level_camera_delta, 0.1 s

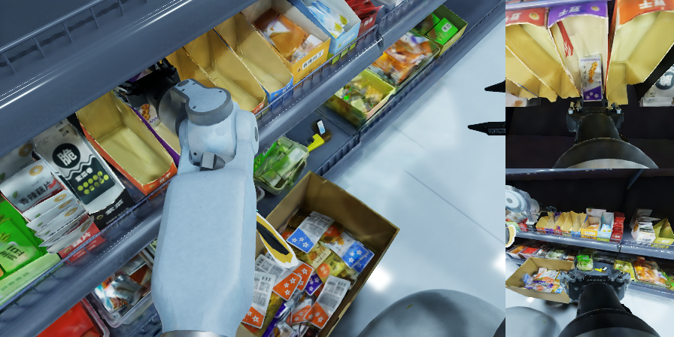R 407 567 487, -68 59 43, 53 0 85, 103. L -222 513 533, -61 29 73, -77 -1 -64, 58. Camera 1179, 0 85 53, 100 0 0

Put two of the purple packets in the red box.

L499506501500500500494
